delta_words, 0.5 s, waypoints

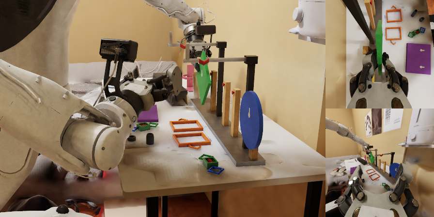R -8 169 824, 46 -37 81, 87 -1 -50, 100. L 139 279 1404, 11 67 -74, -99 1 -14, 11. Camera 445, 0 29 96, 100 0 0

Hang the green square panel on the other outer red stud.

R right 0 tipaway 0 open 1 L right 9 up 1 away 9 tipaway 3 cw 1 tipright 1 close 11
